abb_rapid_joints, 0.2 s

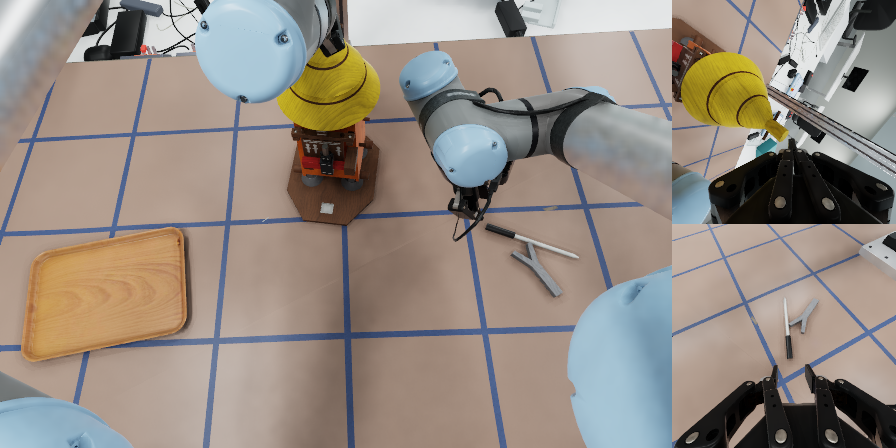R joints 99 -63 99 -111 -113 -231, 528 -259 76, -19 -43 -88, -89 46 -3, 45. L joints -113 -118 -52 -220 -103 54, 674 7 418, 85 -15 -50, 51 42 75, 0. Camera 166 -19 798, 42 4 -91, -3 -100 -5
T_ROB_R: MoveAbsJ [99.2,-63.4,98.8,-110.7,-113.2,-230.5], vmax, fine, tool0;
T_ROB_R: g_MoveTo 45.0;
T_ROB_L: MoveAbsJ [-113.2,-117.9,-52.3,-219.7,-102.8,53.6], vmax, fine, tool0;
T_ROB_L: g_MoveTo 0.2;

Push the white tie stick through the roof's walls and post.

T_ROB_R: MoveAbsJ [99.1,-63.1,99.5,-111.4,-113.6,-231.8], vmax, fine, tool0;
T_ROB_R: g_MoveTo 44.7;
